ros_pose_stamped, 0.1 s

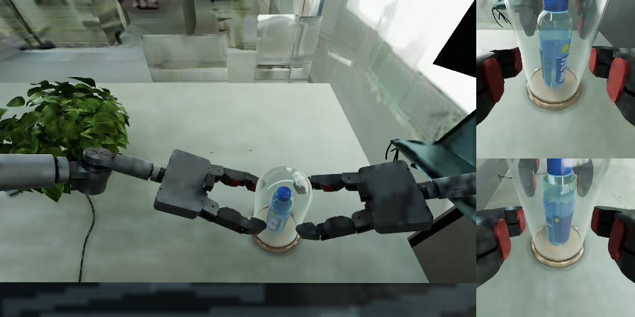R 464 -186 150, 10 88 -46, 99 -12 -1, 106. L 476 -65 147, -7 -91 -41, -100 8 -1, 106. Base. Head 0 49. Camera 136 -1 747, 66 0 -75, 0 -100 0
right_pose: {position: {x: 0.4643, y: -0.1863, z: 0.1499}, orientation: {x: -0.640, y: -0.567, z: -0.385, w: 0.346}}
right_gripper: {position: 0.1060}
left_pose: {position: {x: 0.4756, y: -0.0647, z: 0.1471}, orientation: {x: 0.566, y: -0.619, z: 0.370, w: 0.398}}
left_gripper: {position: 0.1060}
base: {forward: 0.0000, left: 0.0000, turn_left: 0.000}
head: {pan: 0.000, tilt: 0.850}

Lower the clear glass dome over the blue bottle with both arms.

right_pose: {position: {x: 0.4641, y: -0.1855, z: 0.1476}, orientation: {x: -0.640, y: -0.568, z: -0.385, w: 0.347}}
right_gripper: {position: 0.1058}
left_pose: {position: {x: 0.4751, y: -0.0643, z: 0.1439}, orientation: {x: 0.566, y: -0.619, z: 0.370, w: 0.399}}
head: {pan: -0.001, tilt: 0.848}
